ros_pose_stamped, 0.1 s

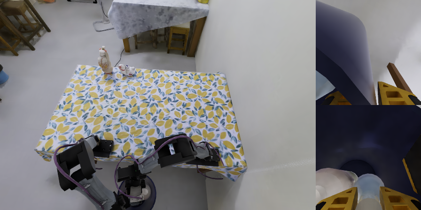R -227 58 -55, -63 9 -77, -16 96 24, 20. L -271 123 -55, -4 10 -99, -45 89 11, 11. Camera -191 -48 842, 51 2 -86, 7 -100 2
right_pose: {position: {x: -0.2267, y: 0.0579, z: -0.0546}, orientation: {x: 0.116, y: -0.934, z: -0.090, w: 0.326}}
right_gripper: {position: 0.0197}
left_pose: {position: {x: -0.2710, y: 0.1226, z: -0.0547}, orientation: {x: 0.232, y: -0.971, z: -0.053, w: 0.008}}
left_gripper: {position: 0.0110}

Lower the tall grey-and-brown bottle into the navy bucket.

right_pose: {position: {x: -0.2117, y: 0.0391, z: -0.0799}, orientation: {x: 0.091, y: -0.951, z: -0.054, w: 0.290}}
right_gripper: {position: 0.0000}
left_pose: {position: {x: -0.2701, y: 0.1207, z: -0.0547}, orientation: {x: 0.234, y: -0.971, z: -0.048, w: 0.005}}
left_gripper: {position: 0.0000}
